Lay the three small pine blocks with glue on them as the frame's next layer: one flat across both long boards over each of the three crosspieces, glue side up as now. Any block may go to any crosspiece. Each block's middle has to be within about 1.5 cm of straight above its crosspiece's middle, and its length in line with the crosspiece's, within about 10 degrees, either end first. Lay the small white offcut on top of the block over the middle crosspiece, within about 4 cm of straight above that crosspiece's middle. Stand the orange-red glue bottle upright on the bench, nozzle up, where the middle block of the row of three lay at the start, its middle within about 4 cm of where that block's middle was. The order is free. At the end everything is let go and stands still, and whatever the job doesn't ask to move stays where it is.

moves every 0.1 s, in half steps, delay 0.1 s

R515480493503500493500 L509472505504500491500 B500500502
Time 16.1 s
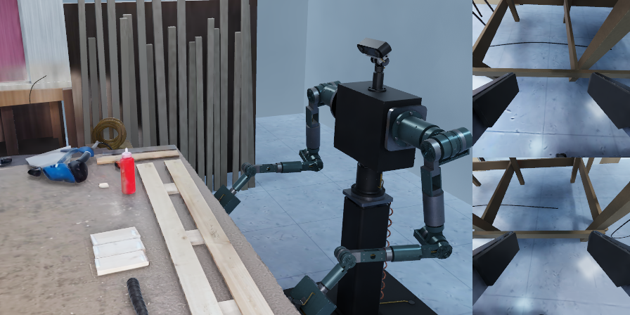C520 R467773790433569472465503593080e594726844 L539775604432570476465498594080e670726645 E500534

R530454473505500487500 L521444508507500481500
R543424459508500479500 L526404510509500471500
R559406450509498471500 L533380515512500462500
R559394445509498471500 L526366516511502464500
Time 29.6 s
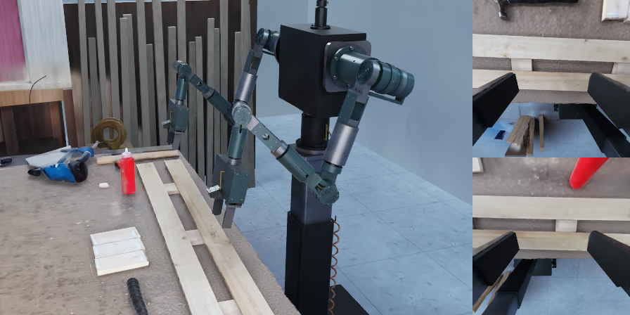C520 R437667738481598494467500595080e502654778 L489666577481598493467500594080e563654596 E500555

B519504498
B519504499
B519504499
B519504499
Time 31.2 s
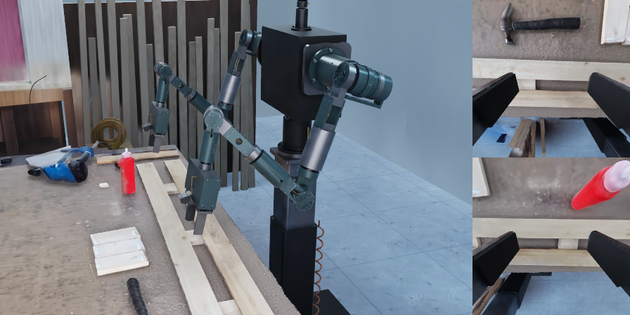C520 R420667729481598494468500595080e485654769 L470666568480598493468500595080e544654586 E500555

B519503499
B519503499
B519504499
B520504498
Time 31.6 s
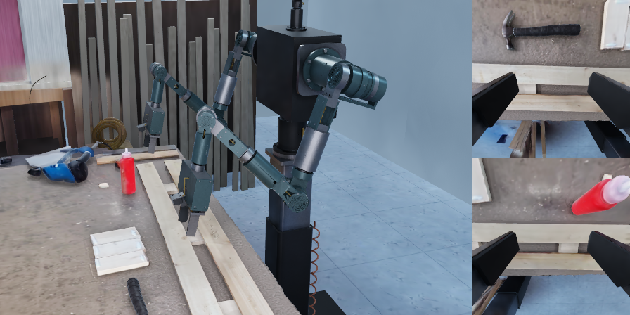C520 R416667727481598494468500595080e481654767 L466666566480598493468500595080e540654584 E500555

B520504499
B520504499
B519504499
B519504499
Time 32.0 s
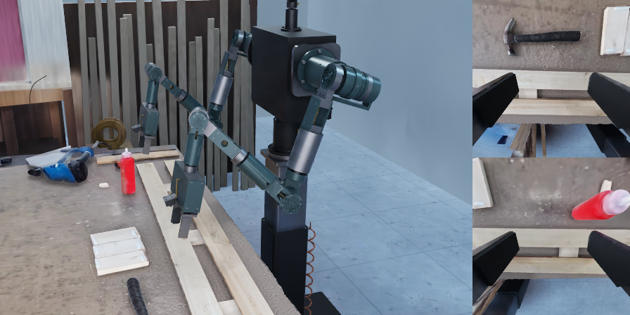C520 R412667725481598494469500595080e476654764 L461666564480598493468500595080e535654582 E500555

B519504499
B519504499
B514503499
B509502499
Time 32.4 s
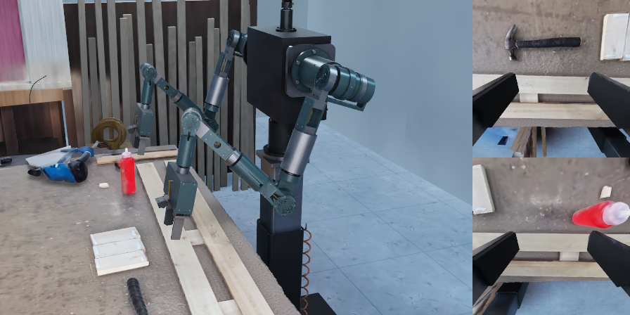C520 R407667723481598494469500595080e473654762 L457666562480598493468500595080e531654580 E500555

hold
hold
hold
hold
L490510524499498502460
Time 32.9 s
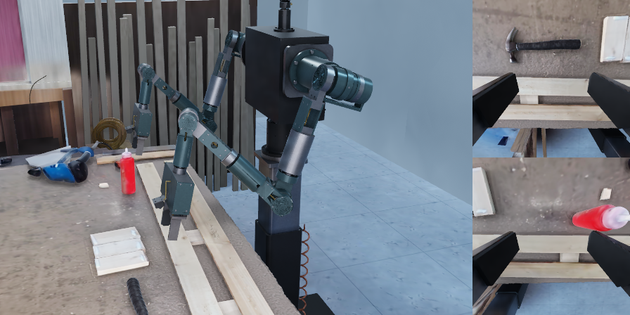C520 R406667723481598494469500595080e471654762 L455666561480598493468500595080e530654579 E500555

L480518546499498504460
L470530577499500504482
L461538599499498504500
L459542609499500504500
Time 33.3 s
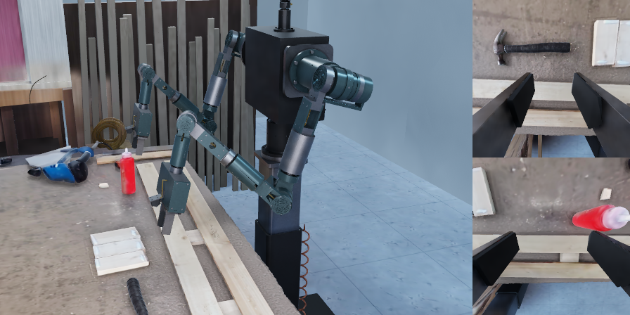C520 R406667723481598494469500595080e471654762 L450670573477597492467500594042e530655585 E500555

L459544611499500504500
L459544611499498504500e497502527
L459542611498498506500e491498514
L460542607496500505500
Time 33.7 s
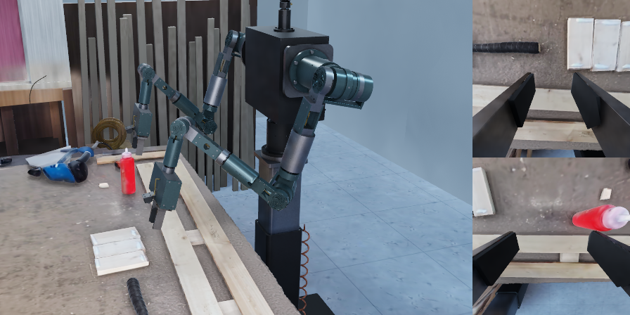C520 R406667723481598494469500595080e471654762 L440680597473596490465500594041e529657595 E500555

L460544607497498503500
L460540607499498504500e471486518
L461538603499500504500e466482506
L465532579496500505500
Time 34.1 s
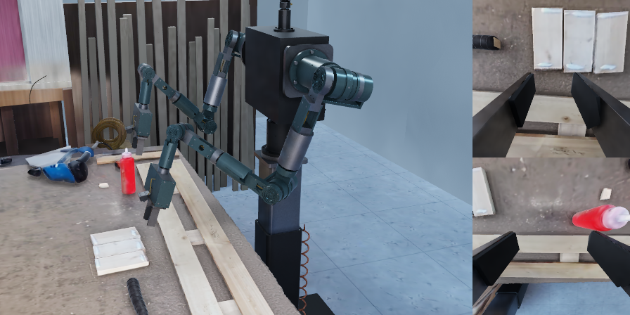C520 R406667723481598494469500595080e471654762 L431690621471595488463500593041e525655601 E500555

L472526571
L480518552499498502500e469480498
L485510537e468482481
L490504511
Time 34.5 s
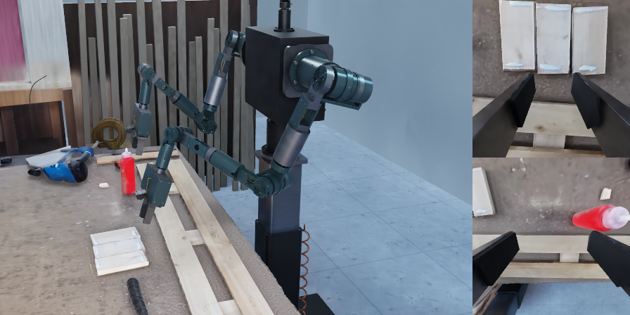C520 R406667723481598494469500595080e471654762 L426695635468594488463499593041e520652604 E500555

hold
hold
hold
L506520502503500492500
L511544504504500487500
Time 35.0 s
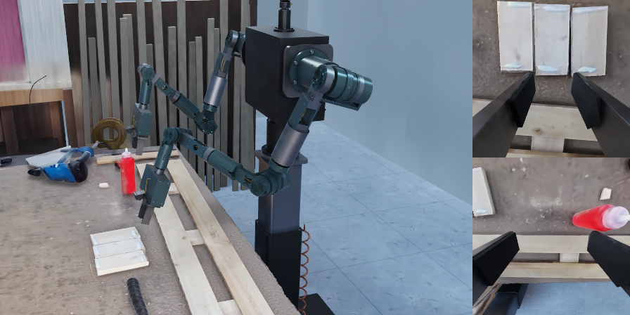C520 R406667723481598494469500595080e471654762 L425697636469594487463500593041e518651603 E500555

L513560504508500482500
L515570505509500478500e473480480
L508564501504500487500e475484473
L500552494
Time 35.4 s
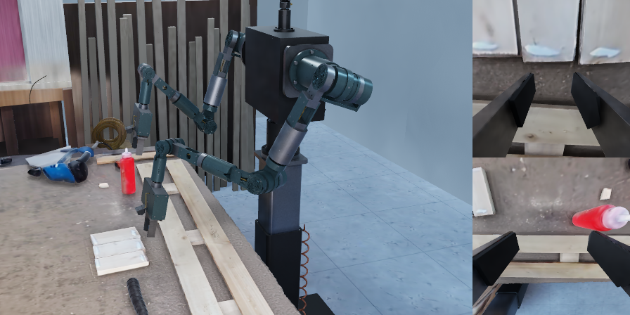C520 R406667723481598494469500595080e471654762 L428710638482598494463499593041e515649602 E500555

L503544497
L503532499
L484516492e477482488
L466504487e463470485
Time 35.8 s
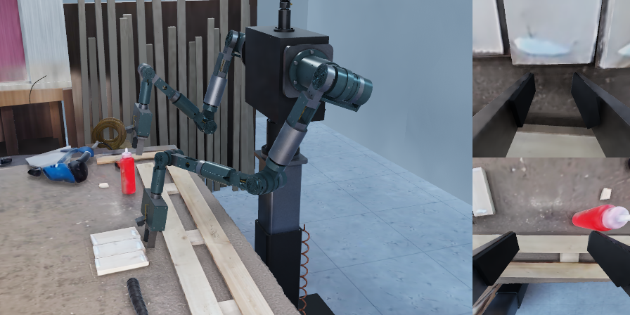C520 R406667723481598494469500595080e471654762 L428718637483598494463500593041e514648600 E500555

L458496480
L461498483
L460498482
L500500500500500500500 B500500500
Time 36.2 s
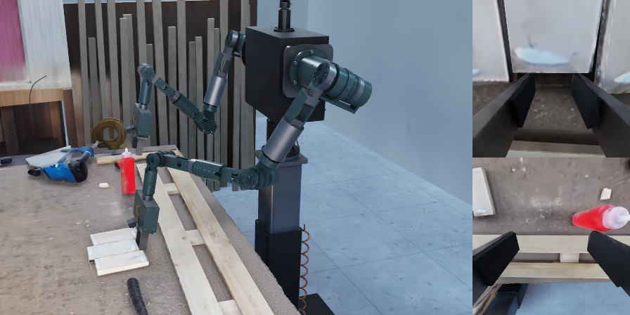C520 R406667723481598494469500595080e471654762 L421718634483598493463500593041e509644599 E500555

L500500500500500500500
L490508499
L494496498
hold
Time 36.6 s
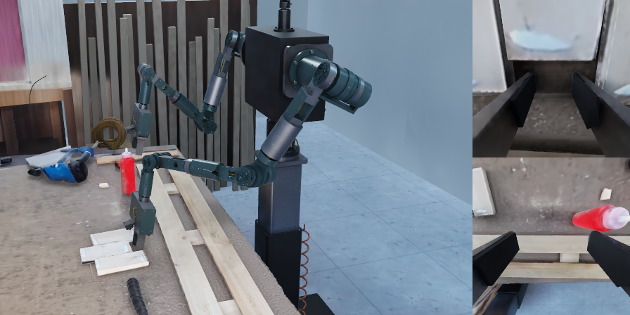C520 R406667722481598494469500595080e471654761 L419719634483598493462500593041e507642599 E500555

hold
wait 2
L496498499
L494498498
L493496496
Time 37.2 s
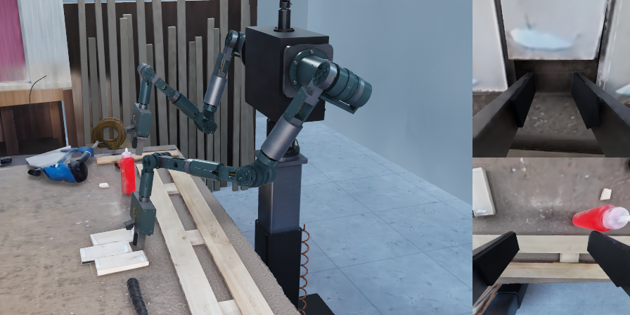C520 R406667722481598494469500595080e471654761 L419719633483598493462500593041e507642599 E500555

L491496495e487486487
L492496497e485486487
L491496495
L492498497
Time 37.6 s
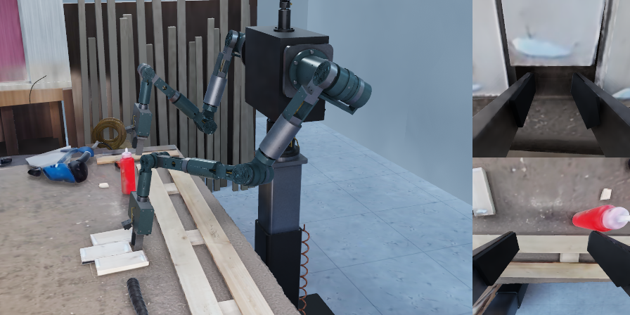C520 R406667722481598494469500595080e471654762 L418718633483598493462500593041e505640598 E500555

L493498496
L493498496
L492498497
L492498497
